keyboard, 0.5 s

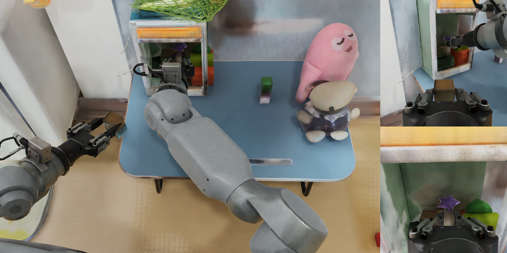R -71 763 747, 4 35 93, 100 1 -5, 16. L -242 773 527, 49 37 79, 85 0 -53, 40. Camera 870, -5 84 55, 100 6 0

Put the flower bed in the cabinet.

R> f10 w6 x16 L> x40
